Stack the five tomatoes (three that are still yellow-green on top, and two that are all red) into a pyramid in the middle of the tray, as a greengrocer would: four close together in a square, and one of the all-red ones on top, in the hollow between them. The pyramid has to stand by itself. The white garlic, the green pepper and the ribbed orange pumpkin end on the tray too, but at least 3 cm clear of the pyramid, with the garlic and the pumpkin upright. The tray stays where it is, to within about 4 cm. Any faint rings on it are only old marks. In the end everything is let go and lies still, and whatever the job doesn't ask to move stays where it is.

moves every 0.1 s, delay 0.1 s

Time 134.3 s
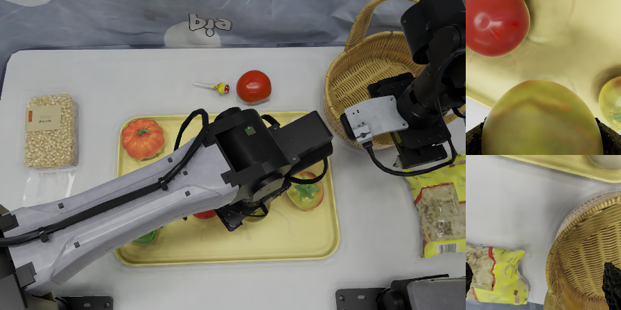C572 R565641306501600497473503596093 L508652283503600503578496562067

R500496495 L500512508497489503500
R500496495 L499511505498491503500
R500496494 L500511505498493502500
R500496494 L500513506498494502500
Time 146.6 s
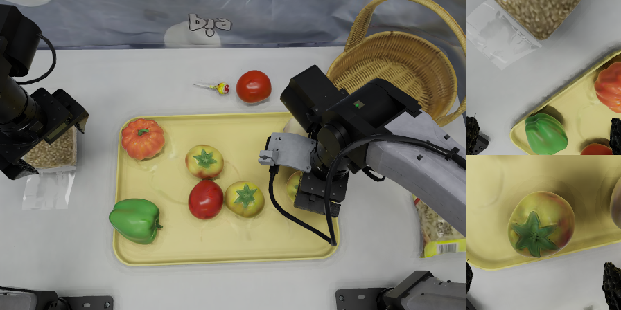C572 R537655291501600498525502597093 L430643299500600496565503576094

R500498501 L500489498504501500500
R500498501 L500489498504501500500
R500498501 L501489498504501500500
R500498501 L501489498504501500500
R500498501 L501489498504501499500
R500498501 L501489498504501499500
L501489498504501499500
L500489498504501500500
L500489498504501500500
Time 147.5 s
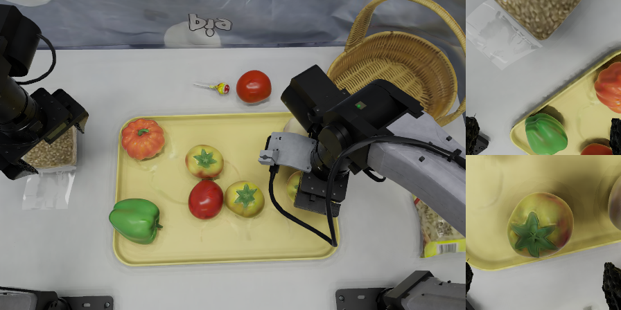C572 R537654291501600499525501597093 L430643299500600496565503576094

L500490498504501500500
L501491498504501500500
L501491498504501500500
L501491498504501500500
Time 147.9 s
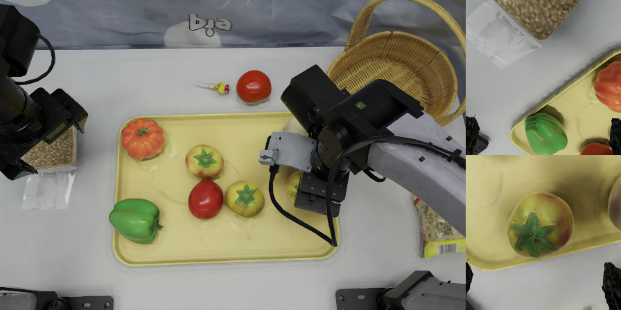C572 R537654291501600499525501597094 L430643299500600497565502576094

L501492498503501499500
L501492498503501499500
L501492499503501500500
L500492499503501500500
L500492499503501500500
L501492499503501500500
R499515500 L501492499503501500500
R498527500 L501492499503501500500
R498535500 L501492498503501500500
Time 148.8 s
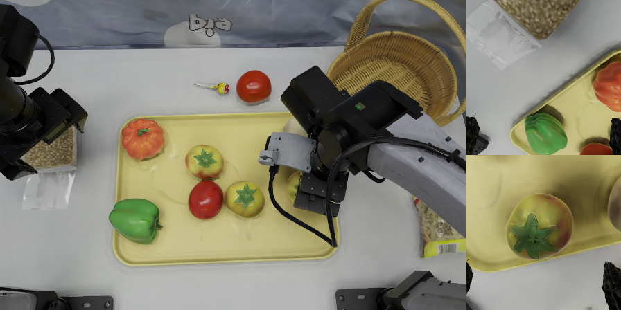C572 R538657291501600498525501597094 L430643299500600497565502576094

R496525503 L501492498503501499500
R494522505 L501493499503501499500
R494522504 L501494499
R497526501 L500494499
